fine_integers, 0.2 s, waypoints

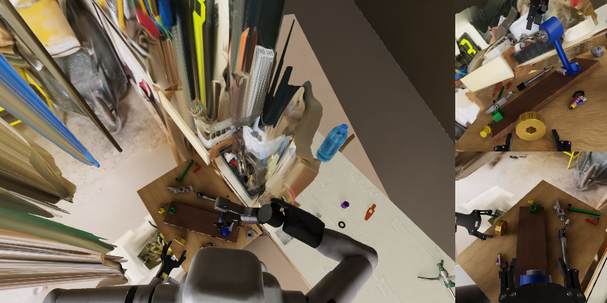R 313 51 141, 16 69 -70, 98 -21 1, 70. L 195 231 -15, 92 -33 -23, -40 -77 -49, 69. Camera 37 12 1202, 47 2 -88, 5 -100 1
31259,5117,14108,-19620,-15911,-8286,6991,19457,23080,-1506,-21536,10070,-18713,6887

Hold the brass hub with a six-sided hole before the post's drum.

31258,5115,14107,-19604,-15911,-8297,6964,20944,22452,-1513,-21350,10129,-18885,6928
